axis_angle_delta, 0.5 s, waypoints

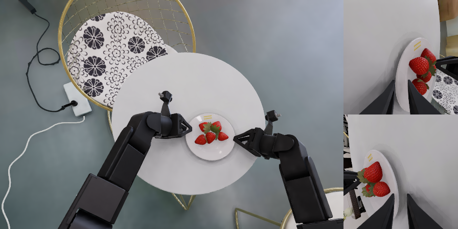R 458 -220 18, 40 62 -68, -18 -67 -72, 19. L 501 -59 23, 10 -75 -65, -20 -65 73, 20. Camera 192 30 851, 40 -5 -91, -6 -100 3

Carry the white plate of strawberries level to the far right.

right position: 0.1 1.9 -0.2; rotation: 0.89 0.08 0.45 1.2; gripper: 1.9
left position: -0.1 0.0 -0.6; rotation: 0.33 0.89 0.32 1.1; gripper: 2.0
